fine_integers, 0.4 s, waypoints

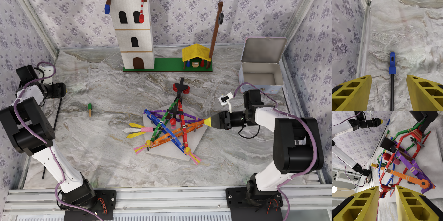R 265 -148 109, 8 95 -29, 49 -29 -82, 23. L 461 501 69, 63 4 -78, 2 -100 -3, 51. Camera -152 2 953, 49 1 -87, -1 -100 -2
26498,-14797,10933,-18409,-4235,-4269,2288,46057,50085,6934,-29247,-153,-10312,5105

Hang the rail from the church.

26482,-14772,11003,-18446,-4240,-4240,2285,45298,49631,4918,-29990,-21,-9472,5192
